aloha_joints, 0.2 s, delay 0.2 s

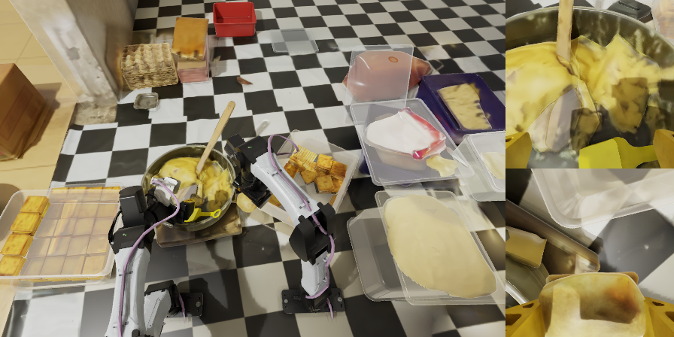R joints 34 109 112 -93 -1 79, 288 -35 201, -1 1 -100, -71 -70 0, 60. L joints 11 52 43 -30 32 21, 285 194 215, 75 -40 -53, -45 -89 4, 80. Camera -108 -17 967, 55 -3 -83, -3 -100 1
[0.187, 0.902, 0.752, -0.530, 0.567, 0.361, 0.84, 0.591, 1.904, 1.954, -1.623, -0.010, 1.378, 0.63]

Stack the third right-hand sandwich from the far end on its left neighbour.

[-0.373, 0.755, 0.630, -0.364, 0.241, 0.114, 0.85, 0.595, 1.913, 1.954, -1.623, -0.010, 1.382, 0.60]
